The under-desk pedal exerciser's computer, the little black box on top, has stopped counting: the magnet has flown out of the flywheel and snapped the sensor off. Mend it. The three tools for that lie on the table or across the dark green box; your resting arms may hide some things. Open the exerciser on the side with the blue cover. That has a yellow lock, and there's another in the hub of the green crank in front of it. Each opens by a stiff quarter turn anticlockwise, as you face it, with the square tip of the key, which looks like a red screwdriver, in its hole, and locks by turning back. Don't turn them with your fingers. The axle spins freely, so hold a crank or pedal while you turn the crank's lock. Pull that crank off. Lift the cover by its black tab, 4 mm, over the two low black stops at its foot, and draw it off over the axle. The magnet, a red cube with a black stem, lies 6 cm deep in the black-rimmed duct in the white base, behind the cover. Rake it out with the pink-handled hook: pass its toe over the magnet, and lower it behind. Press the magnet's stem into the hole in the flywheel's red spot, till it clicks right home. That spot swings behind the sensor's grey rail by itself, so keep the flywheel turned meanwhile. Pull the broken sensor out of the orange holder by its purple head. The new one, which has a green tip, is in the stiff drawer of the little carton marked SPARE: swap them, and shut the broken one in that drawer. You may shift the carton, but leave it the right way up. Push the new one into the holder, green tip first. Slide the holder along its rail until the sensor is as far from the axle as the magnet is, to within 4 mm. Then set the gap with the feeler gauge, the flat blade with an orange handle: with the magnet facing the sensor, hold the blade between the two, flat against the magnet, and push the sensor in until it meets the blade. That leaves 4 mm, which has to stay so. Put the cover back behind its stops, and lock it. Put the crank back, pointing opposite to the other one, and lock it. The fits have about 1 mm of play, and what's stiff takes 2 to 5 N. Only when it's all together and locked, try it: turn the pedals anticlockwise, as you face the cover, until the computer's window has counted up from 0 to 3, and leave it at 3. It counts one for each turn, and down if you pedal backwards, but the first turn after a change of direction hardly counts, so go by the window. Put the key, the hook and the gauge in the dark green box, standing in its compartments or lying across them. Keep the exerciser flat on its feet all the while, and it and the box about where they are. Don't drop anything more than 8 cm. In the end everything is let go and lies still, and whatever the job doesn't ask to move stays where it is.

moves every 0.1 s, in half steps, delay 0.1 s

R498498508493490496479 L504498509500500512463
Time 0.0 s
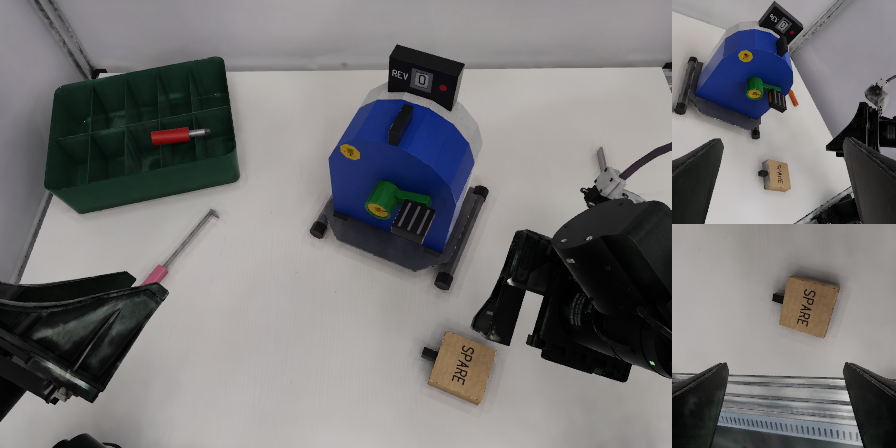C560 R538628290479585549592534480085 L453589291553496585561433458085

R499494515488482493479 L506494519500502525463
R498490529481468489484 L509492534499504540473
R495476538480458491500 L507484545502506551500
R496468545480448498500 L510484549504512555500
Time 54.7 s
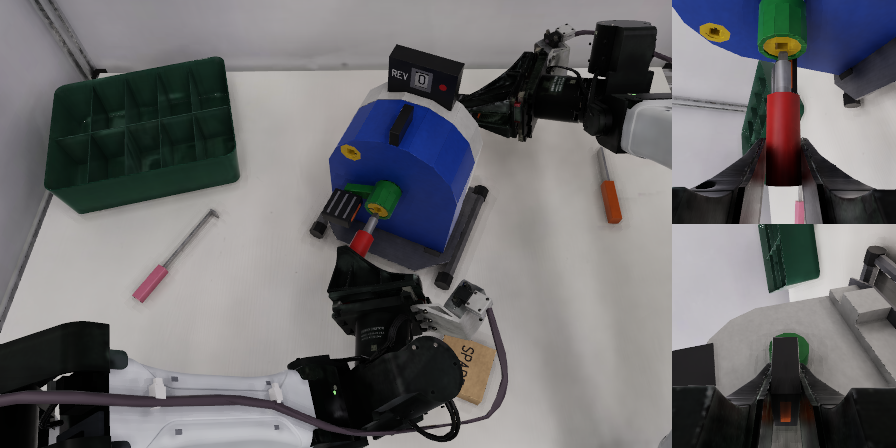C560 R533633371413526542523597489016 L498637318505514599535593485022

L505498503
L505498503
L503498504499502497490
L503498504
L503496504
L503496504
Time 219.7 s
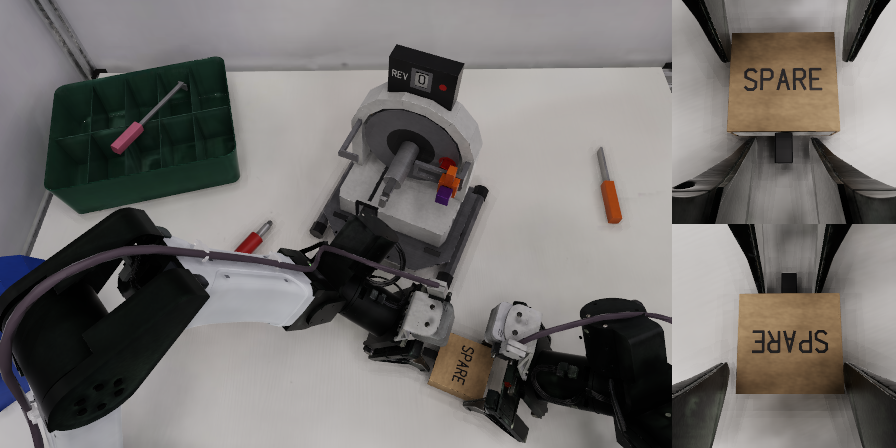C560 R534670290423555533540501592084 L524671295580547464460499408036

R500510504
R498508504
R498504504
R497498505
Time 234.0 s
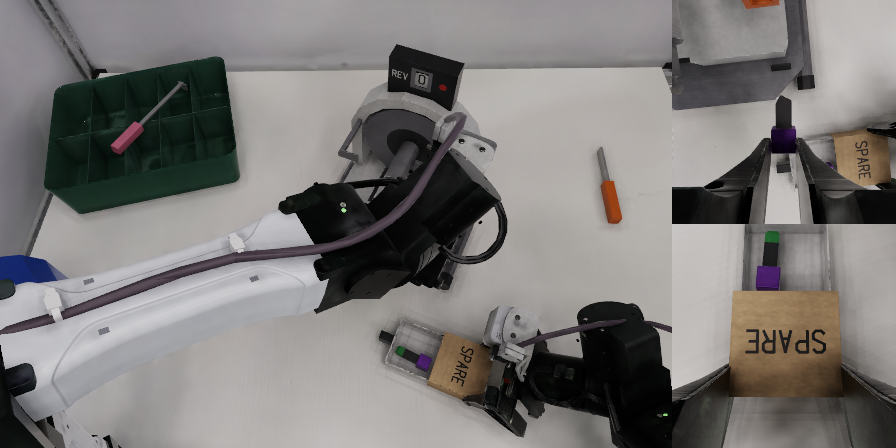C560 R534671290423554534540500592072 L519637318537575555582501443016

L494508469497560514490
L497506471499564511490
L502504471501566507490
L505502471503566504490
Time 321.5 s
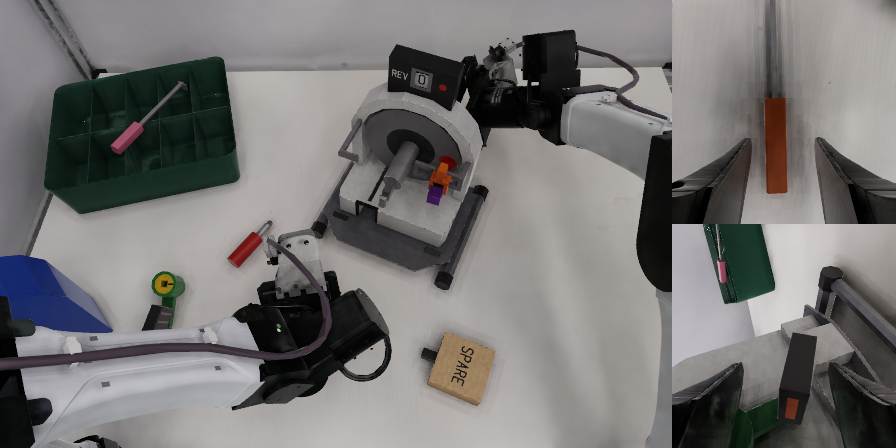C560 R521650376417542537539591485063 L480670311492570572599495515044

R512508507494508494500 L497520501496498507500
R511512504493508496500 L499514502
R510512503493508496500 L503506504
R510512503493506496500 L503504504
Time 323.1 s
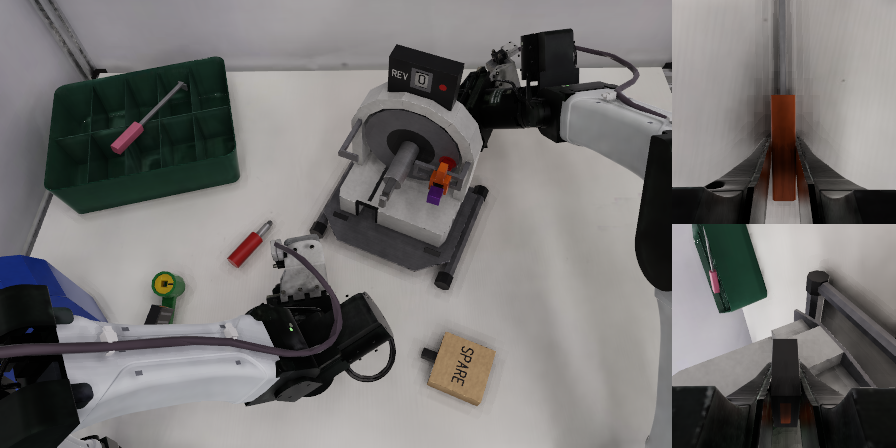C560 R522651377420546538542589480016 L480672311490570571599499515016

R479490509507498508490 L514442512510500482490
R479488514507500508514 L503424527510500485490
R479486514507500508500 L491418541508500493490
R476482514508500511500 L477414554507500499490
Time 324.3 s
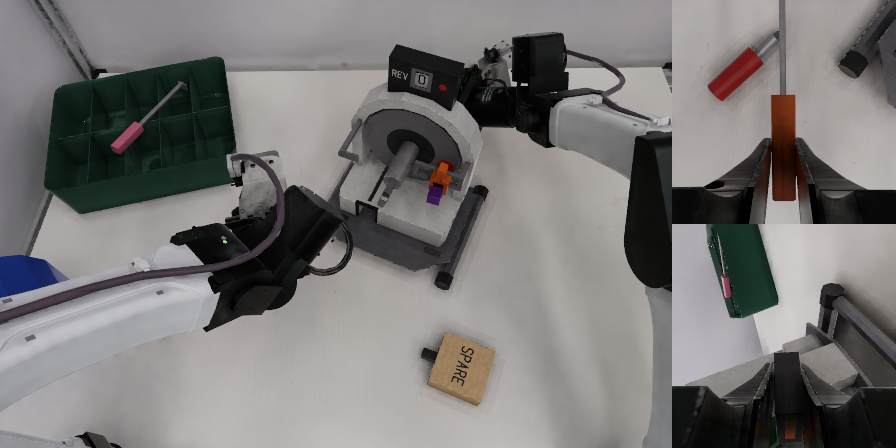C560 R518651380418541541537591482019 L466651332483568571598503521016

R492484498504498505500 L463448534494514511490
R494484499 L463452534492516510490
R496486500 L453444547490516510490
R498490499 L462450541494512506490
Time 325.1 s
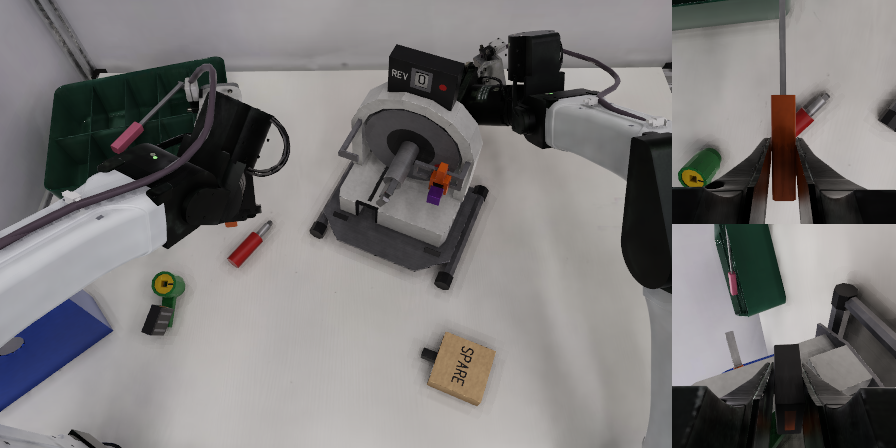C560 R516649380417539540535592483019 L451641347481572566598511515016

R503496499 L466468541493522505490
R503496499 L469470540492526502490
R502496501 L460468553492528502490
R502496501 L465470543496522500490
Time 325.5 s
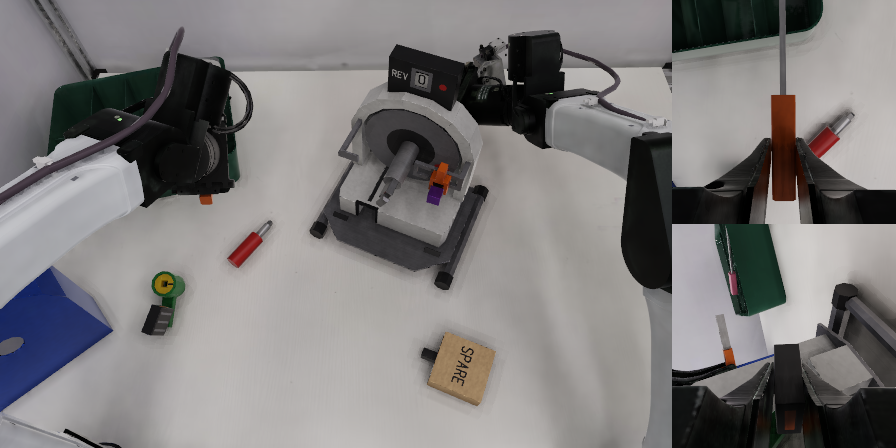C560 R516649380417539540535592483019 L444638354484575564599513510016

R494488503503500504500 L468472542496524500490
R487480507503500506500 L472474542496528498490
R482474508506500510500 L460470556496530498490
R484476509505500507500 L466474545499524497490
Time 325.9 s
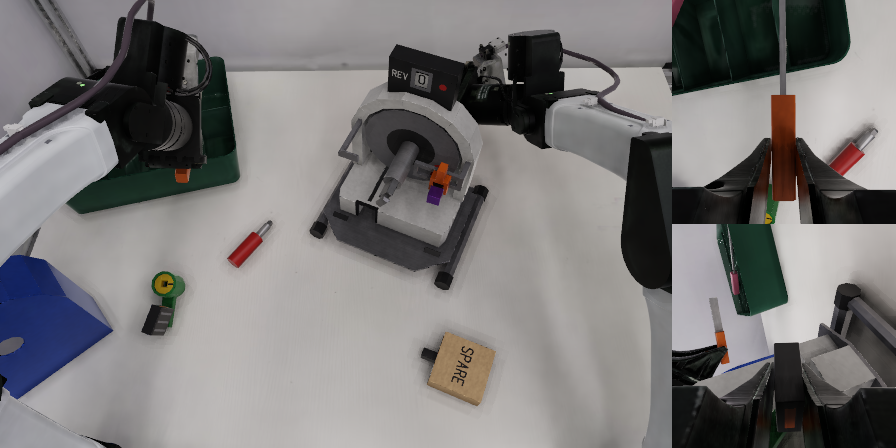C560 R516648380416537540533593484019 L436636362488577563599513503016

R481472510507500508500 L467476544501528498490
R483470511506500510500 L472478544502532496490
R480464512507500513500 L462476557503534495490
R484470509506500510500 L470476547505526496490
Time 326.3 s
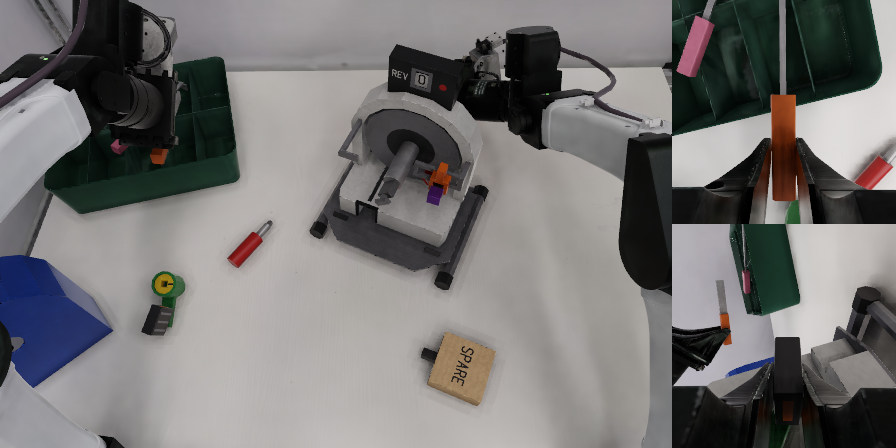C560 R514645381415532541529595486019 L428635369494578562599512494016

R485466510504500509500 L466478545506528497490
R488464509505500507500 L472480544507532495490
R488458509504502509500 L462480557508536493490
R488462509505502507500 L470480547508530493490
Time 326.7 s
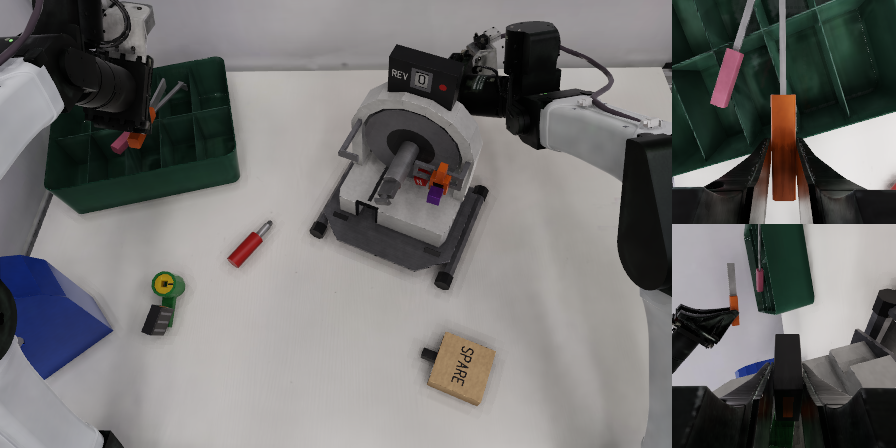C560 R512642382413528541526596488019 L419635376500578562598511487016

R491468509504502505500 L466484545510530494490
R493474508 L472488544510534494490
R494478506 L463486555514536492490
R494478506 L474484543513530493490
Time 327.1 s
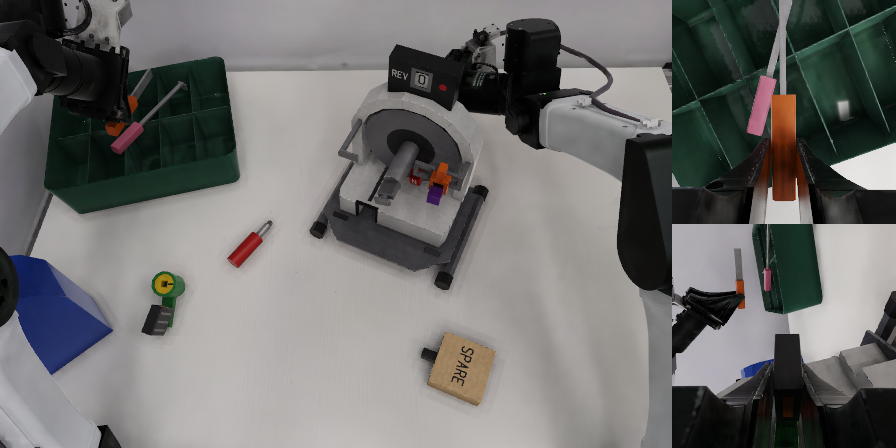C560 R512641382413527541524596488019 L410637383507577563597509478016

R494478506 L469492540513530493490
R494478506 L477494538514532492490
R494482506 L477490547516534491490
R497486505 L477492542516532491490
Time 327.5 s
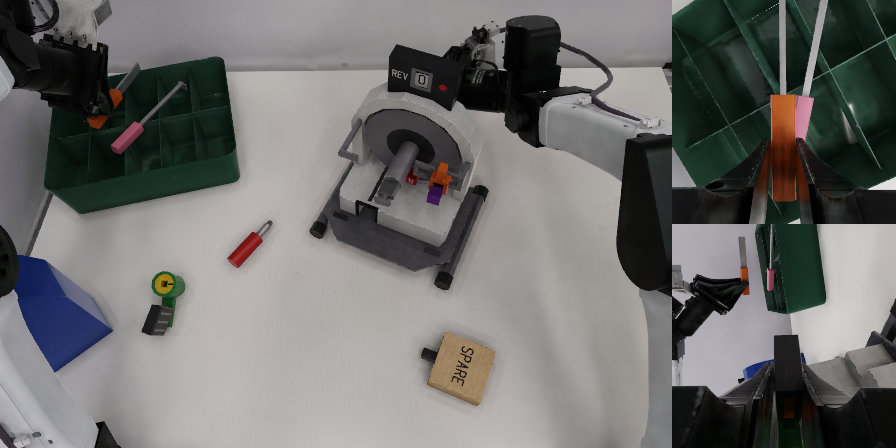C560 R511639382412526541523597489019 L402640389514575565595508471016

R498492504 L481492531515528493490
R501494503 L493488526515526494490
L504482523515526494490
L508480523515524494490
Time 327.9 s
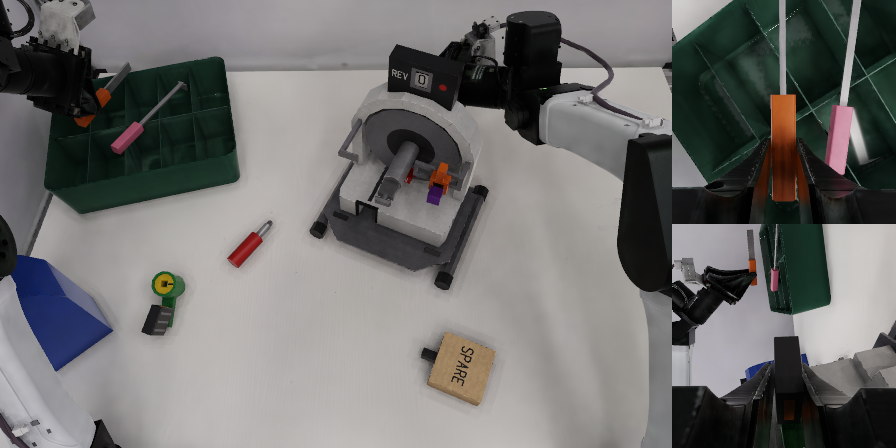C560 R511637382412525541523597490019 L395643393519573565593507465016

R501504503 L507480520513520493490
R501506503 L505480516513518493490
R502504501 L506480515511518492490
R502504501 L506480515511516492490
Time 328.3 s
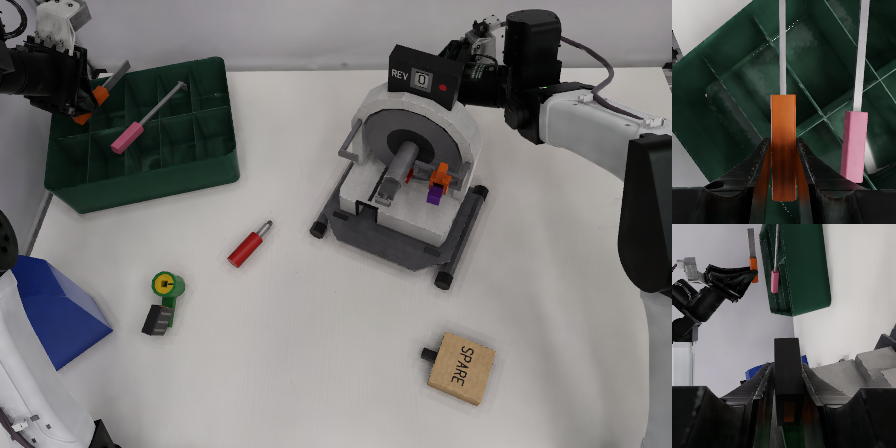C560 R511637383413526542523597489019 L393644394523572566592507461016

R502504501 L510478515510516494490
L515478510510514494490
R500502500 L519476506509514496490
L522474505509512496490
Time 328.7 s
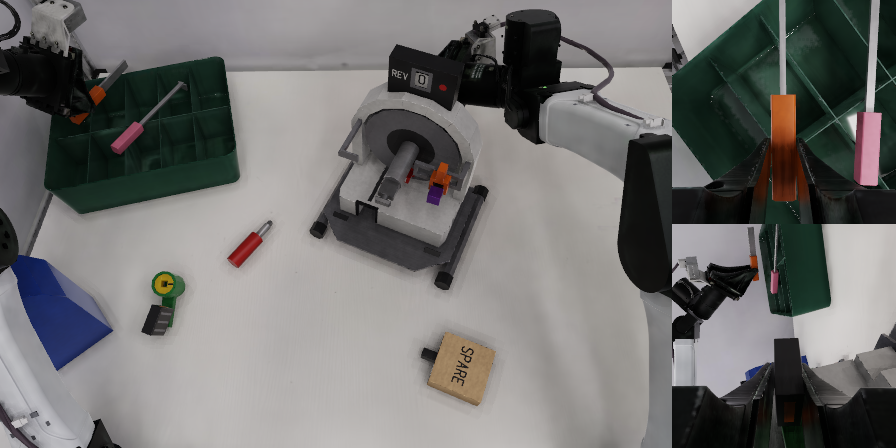C560 R511637383413526542523597489019 L392645395525571566591506459016

L520472504509512496490
L520474504509510496490
L518474505507510495490
R500502500500500500488 L514476503506506497490
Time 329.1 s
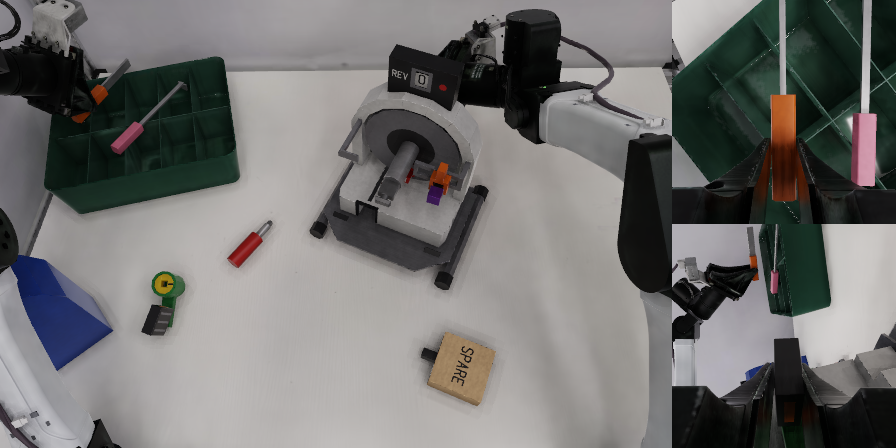C560 R511637383413526542523597489019 L393644396528570566590505457016

R500502500500500500488 L510478503505504498490
R500502500500500500491 L505482503
R500500500500500500491 L504484502
R500500500500500500491 L501484503
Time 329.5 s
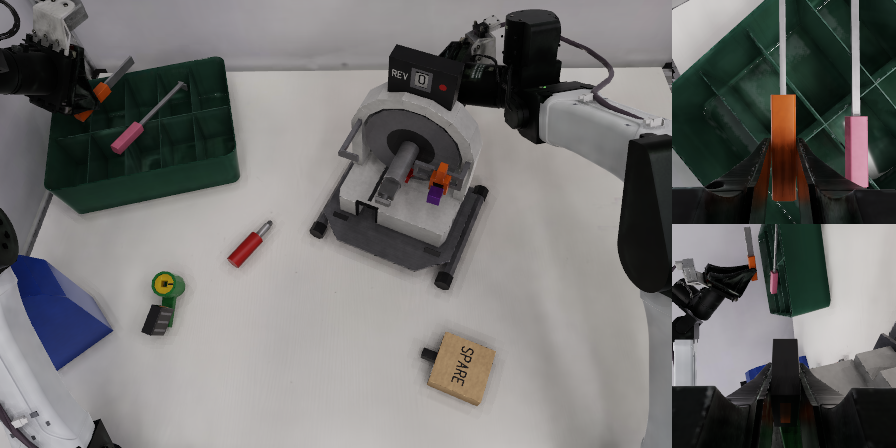C560 R511637383413526542523597489016 L394644396530569566589504455016

L501484503
L499486502
L500488500
L500490500
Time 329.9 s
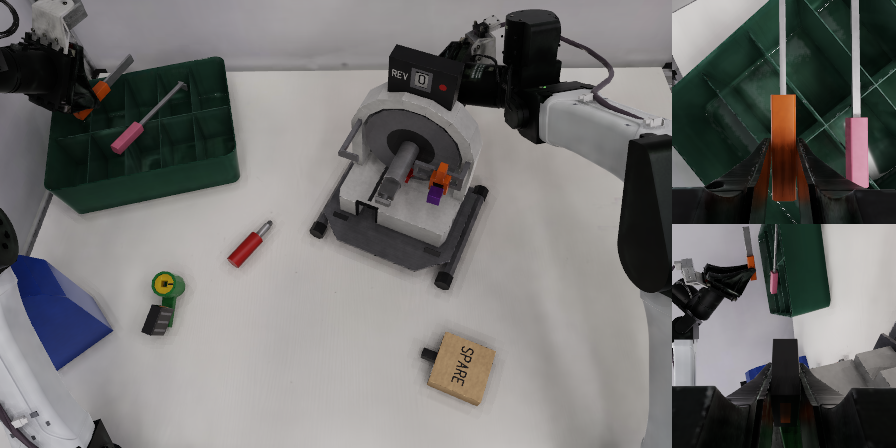C560 R511637383413526542523597489016 L394643396530568567589505455016

L500490500
L498492499
L498496499
hold
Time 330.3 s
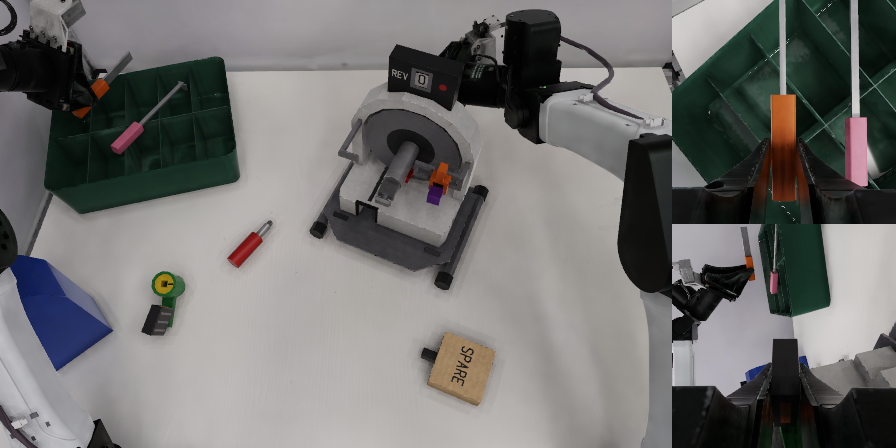C560 R511637383413526542523597489016 L394642396530568567589506455016

hold
L498506499
L498506499
L498506499
L498506499
L498506499
L498504499
L498504499
L498504499
L498504499
L498504499
L500504500
L500504500
L500504500
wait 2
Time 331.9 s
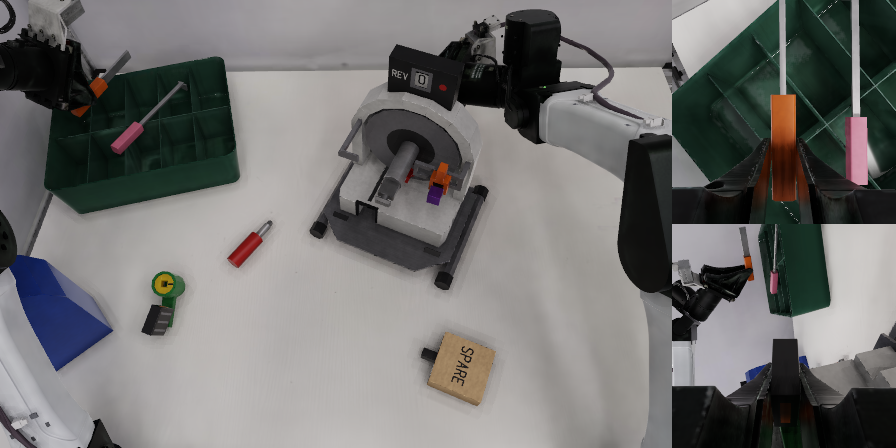C560 R511637383413526542523597489016 L394641396529568567589506455016

hold
L499532497495500497490
L497560496489500496490
L498578495485500494490
L502592496483500493490
L502588496483500493490
L502578496485500494490
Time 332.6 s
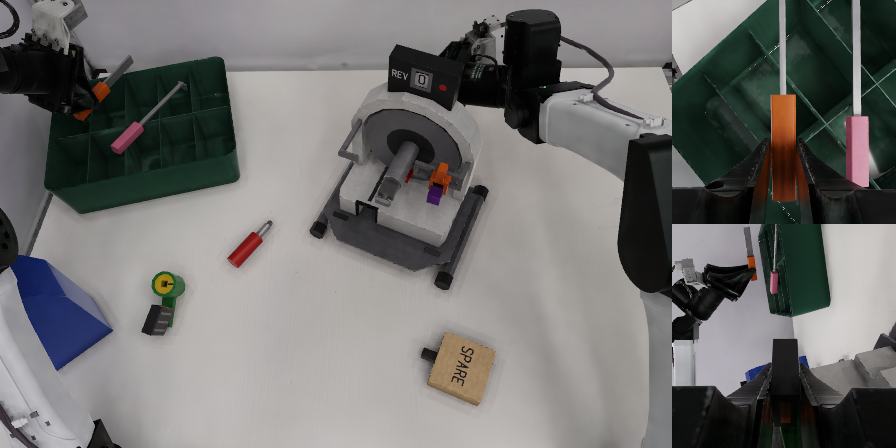C560 R511637383413526542523597489016 L394646396530570565589504455016

L501560498489500494490
L499546497493500496490
L499544497493500496490
L499546497493500496490
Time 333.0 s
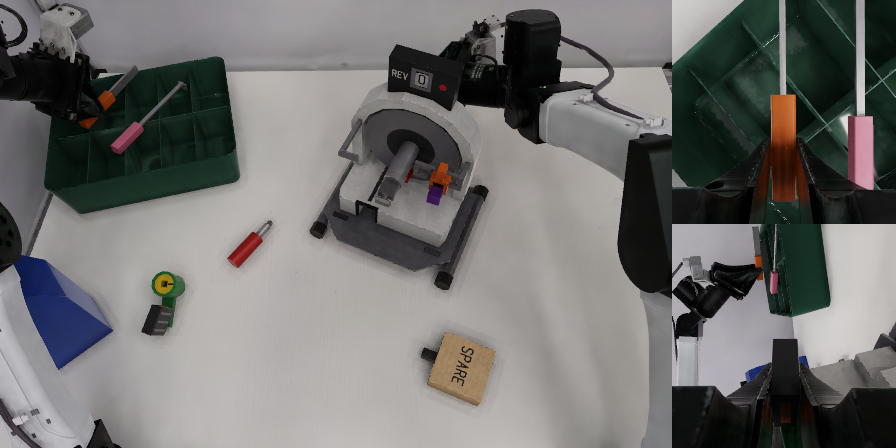C560 R511637383413526542523597489016 L394648395530571564589502455016

L500542500493500496490
L500540500493500496490
L501532498495500497490
L500516500
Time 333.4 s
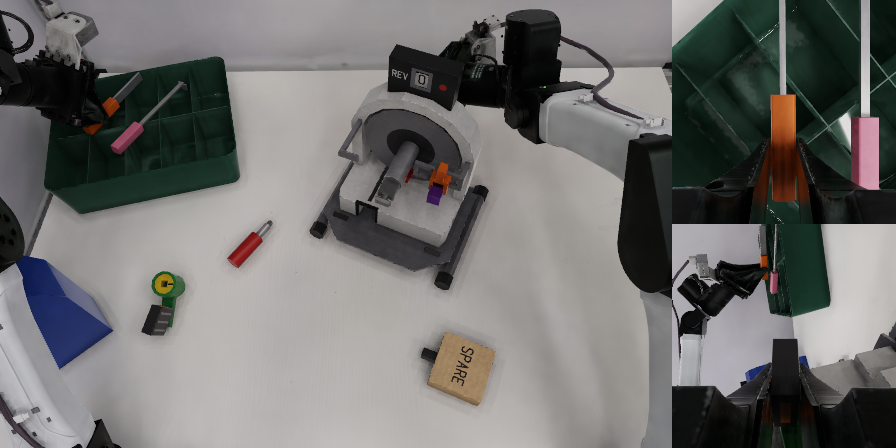C560 R511637383413526542523597489016 L394654395531573561589500455016

L500498500501500498517
L498492499501500498517
L498492499501500498516
L498492499
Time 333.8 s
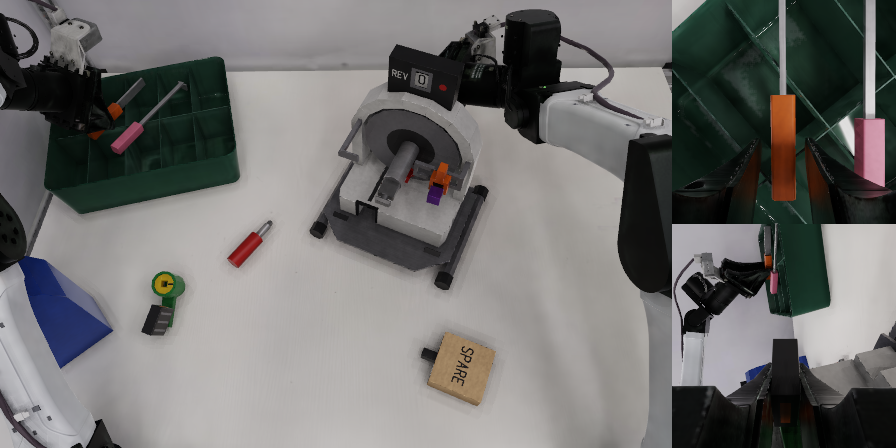C560 R511637383413526542523597489016 L394655395531572561589500455032

L500492500
L500492500
L502494501
L503458499508500502500
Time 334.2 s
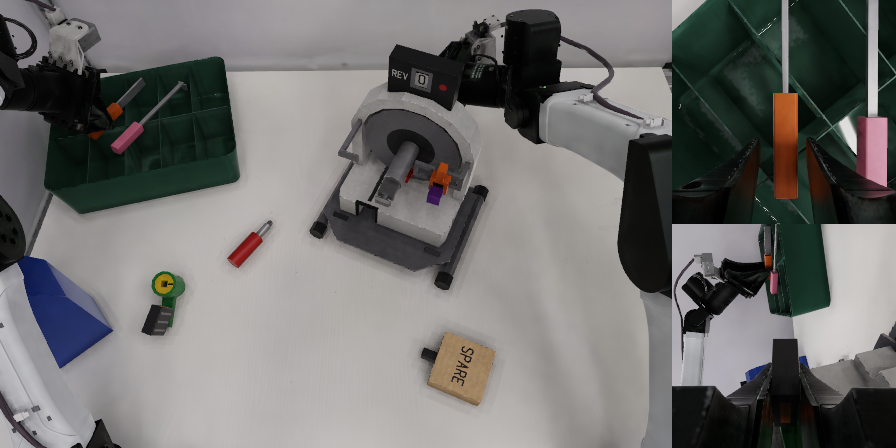C560 R511637383413526542523597489016 L394655395531572562589500455032

L501422498513500505500
L503386474515490506505
L504352447514480508505
L503368449512480507500
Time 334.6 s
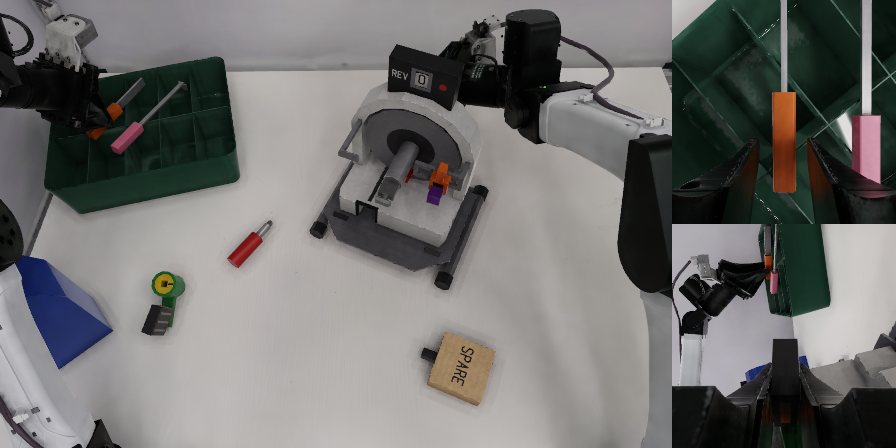C560 R511637383413526542523597489016 L395648392531571563590500457036

L498376433509470509500
L498408412501462507500
L497436380493454505500
L493424371496450507500
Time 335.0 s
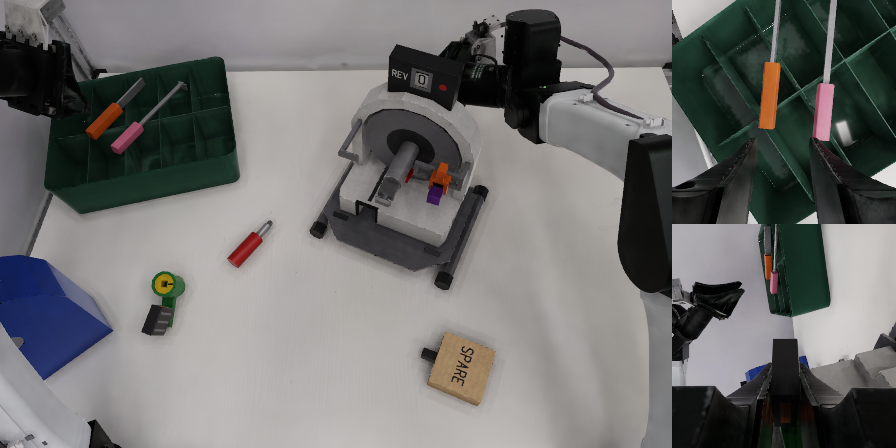C560 R511637383413526542523597489016 L395632380521570568595502469036

L487416386504452509500
L481420401509456509500
L479440409507458508500
L478472436502468505500
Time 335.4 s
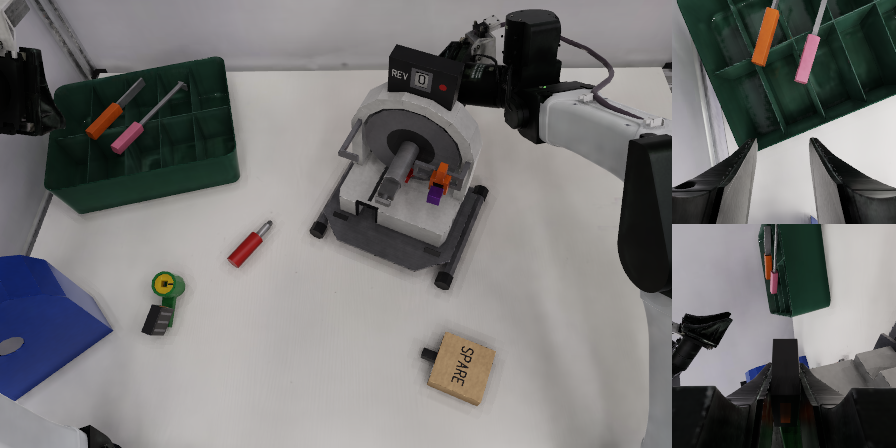C560 R511637383413526542523597489016 L396619363507568573599505487036

L476476436503468506500
L476472432505468507500
L476468414507466508500
L476460432509472509500
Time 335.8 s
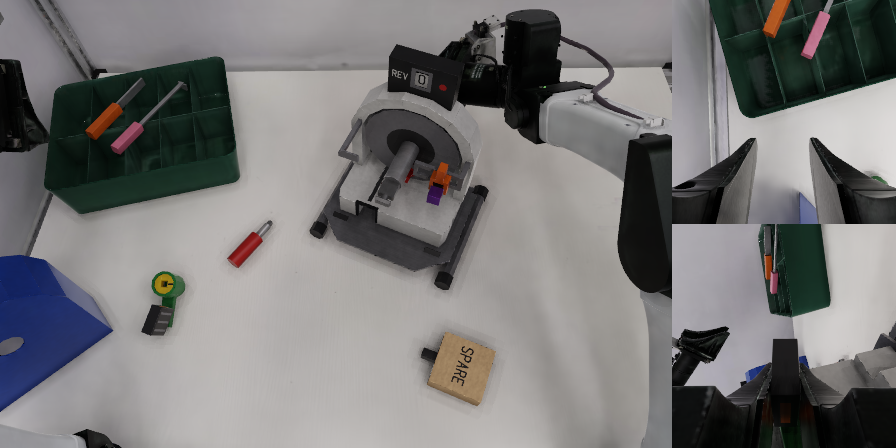C560 R511637383413526542523597489016 L394616354498567574600505498036

L477458430510470510500
L476468427511470508500
L476480411508466507500
L477482430508472507500
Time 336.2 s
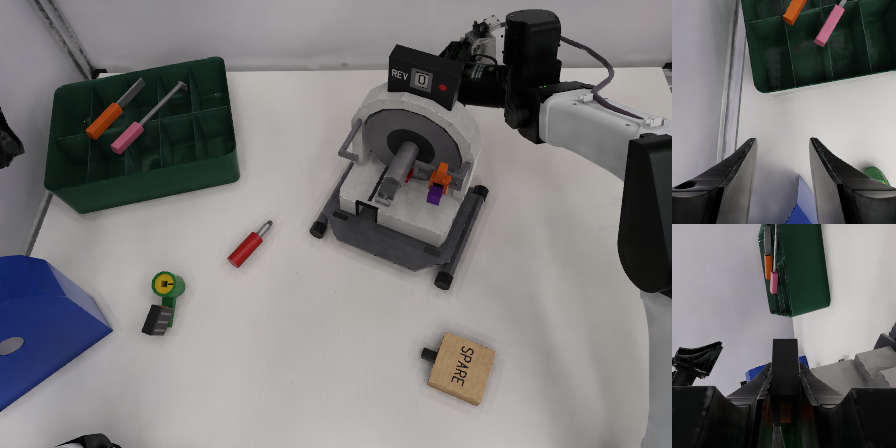C560 R511637383413526542523597489016 L393610343488562577599507510036

L477472430511470508500
L479478427511470508500
L476484411511468508500
L477482430510472510500
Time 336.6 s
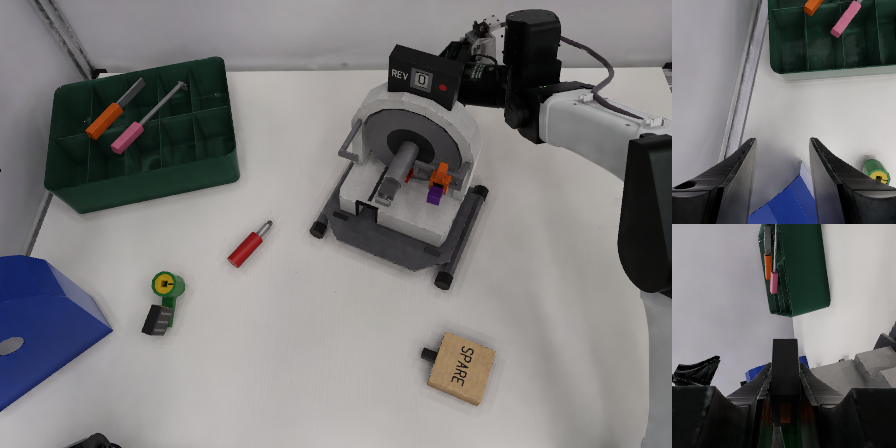C560 R511637383413526542523597489016 L391605332478556580597509521036

L478480428512472511500
L480488428511472508500
L478496415511468508500
L478494406518464510500
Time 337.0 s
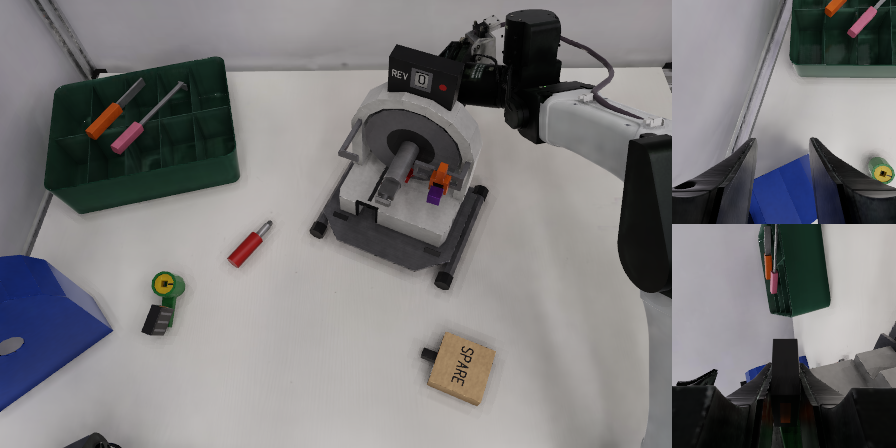C560 R511637383413526542523597489016 L390601321468548582595510531036

L483496402520462509500
L484506413517466507500
L483524422515464501500
L484540434513466498500
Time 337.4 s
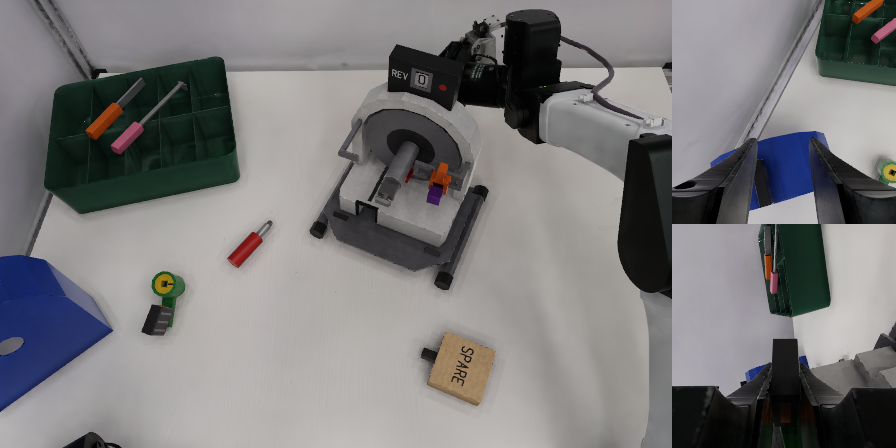C560 R511637383413526542523597489016 L391598307455534582589509545036

L485556444510468494500
L484540459508472498500
L483530473508476498500
L483528481506480497500
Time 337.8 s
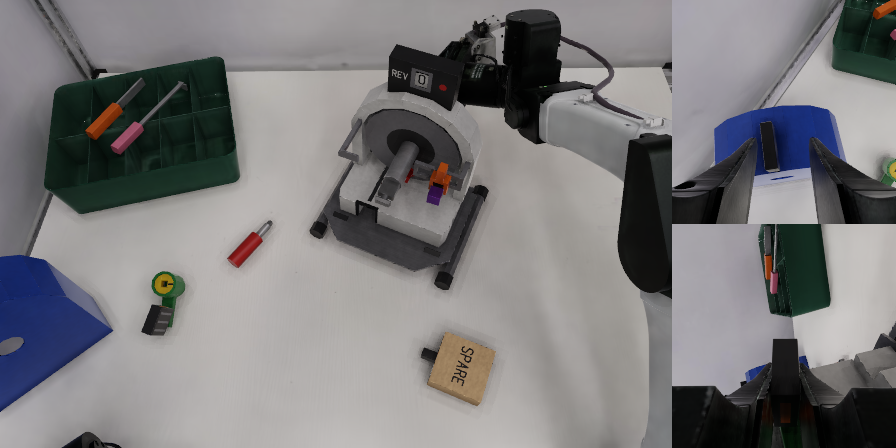C560 R511637383413526542523597489016 L391605299448533579584505554036

L483534486505482496500
L482528488505482496500
L482518490505484498500
L484514491504486500500
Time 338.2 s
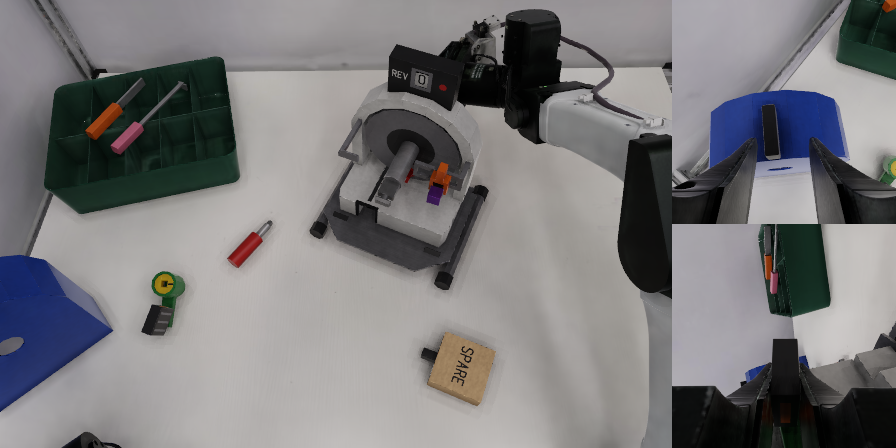C560 R511637383413526542523597489016 L391610298446535577582501557036

L482514490506484501500
L482514490506484501500
L481514492504484500500
L481506494504486502500
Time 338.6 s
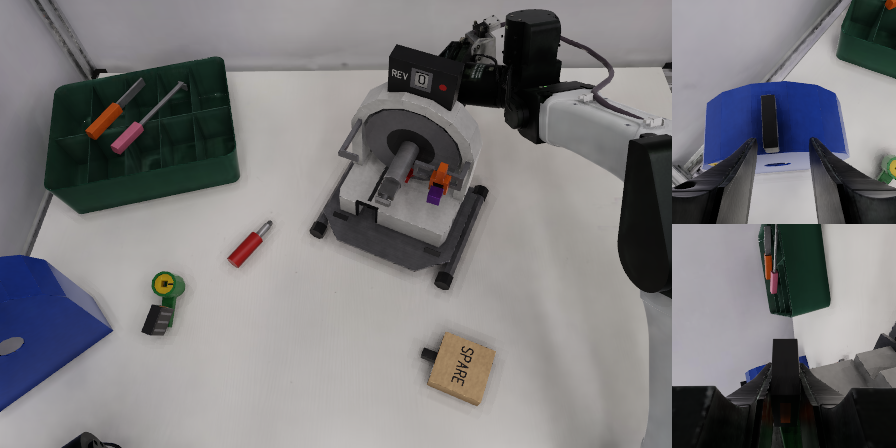C560 R511637383413526542523597489016 L391613297445534576581498559036

L480500496503488504500
L481498497503488504500
L481498497503490504500
L483498498503490504500
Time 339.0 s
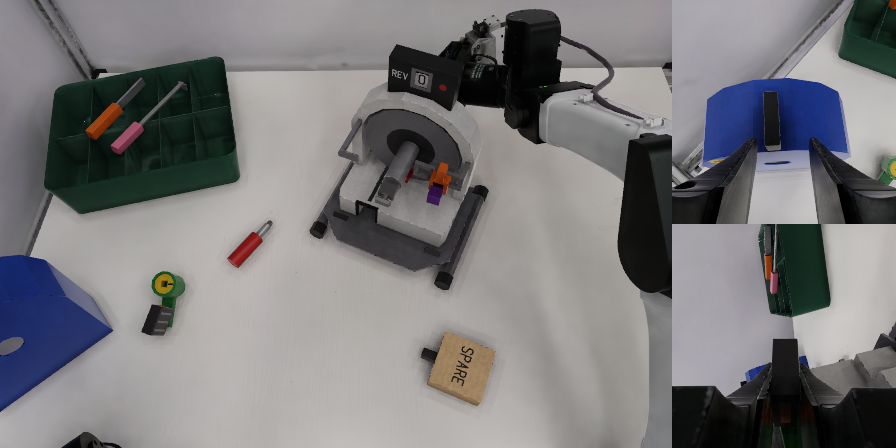C560 R511637383413526542523597489016 L391614297444535575580498560036

L483498498502490505500
L485498499503492504500
L489498499503494504500
L496496500
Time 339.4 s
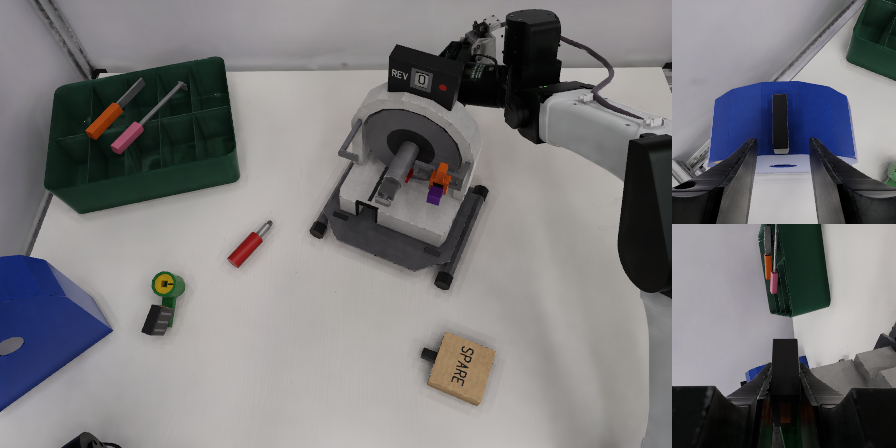C560 R511637383413526542523597489016 L389614296441533574578498563036

hold
hold
hold
hold
